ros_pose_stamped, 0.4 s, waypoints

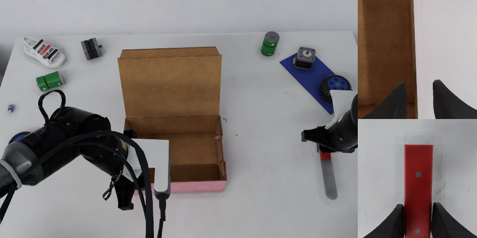R 305 -312 46, 16 -3 -99, -7 -100 2, 19. L 209 87 103, 0 -28 -96, -100 -4 1, 20. Camera 5 1 706, 49 2 -87, 1 -100 -2
right_pose: {position: {x: 0.3051, y: -0.3115, z: 0.0458}, orientation: {x: 0.996, y: -0.036, z: 0.081, w: 0.011}}
right_gripper: {position: 0.0195}
left_pose: {position: {x: 0.2087, y: 0.0870, z: 0.1033}, orientation: {x: 0.713, y: -0.687, z: 0.098, w: 0.104}}
left_gripper: {position: 0.0199}

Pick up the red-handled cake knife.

right_pose: {position: {x: 0.2619, y: -0.2804, z: 0.0481}, orientation: {x: 0.972, y: 0.220, z: 0.086, w: -0.015}}
right_gripper: {position: 0.0000}
left_pose: {position: {x: 0.2088, y: 0.0869, z: 0.1033}, orientation: {x: 0.713, y: -0.687, z: 0.097, w: 0.105}}
left_gripper: {position: 0.0204}
